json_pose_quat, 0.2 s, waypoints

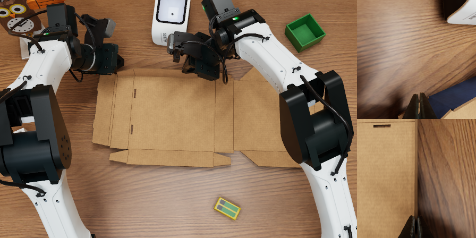R 457 48 45, 1 59 -81, 100 -5 -3, 3. L 481 212 47, 30 -51 -81, -24 -86 45, 0. Camera 35 39 905, 32 3 -95, -1 -100 -4
{"right": {"position": [0.457, 0.048, 0.045], "rotation": [0.224, -0.694, -0.650, -0.214], "gripper": 0.003}, "left": {"position": [0.481, 0.212, 0.047], "rotation": [0.252, 0.948, -0.080, 0.180], "gripper": 0.000}}

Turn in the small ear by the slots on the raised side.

{"right": {"position": [0.456, 0.046, 0.039], "rotation": [0.219, -0.697, -0.649, -0.212], "gripper": 0.000}, "left": {"position": [0.488, 0.214, 0.044], "rotation": [0.263, 0.941, -0.082, 0.197]}}
